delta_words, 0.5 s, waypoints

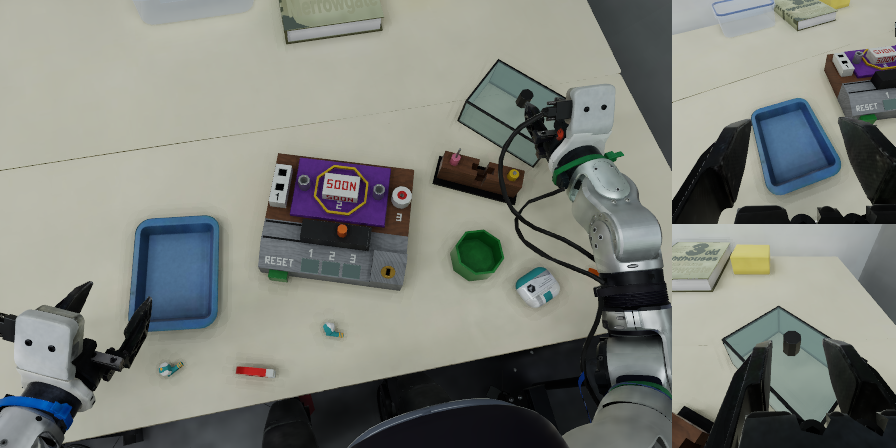R 279 578 384, -13 34 93, 99 -1 14, 33. L -233 526 111, 20 40 89, 97 6 -24, 60. Camera 686, 0 94 35, 100 0 0

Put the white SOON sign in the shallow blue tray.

R right 2 up 6 near 3 tipaway 0 open 1 L right 119 down 14 away 60 tipnear 6 tipright 1 close 1
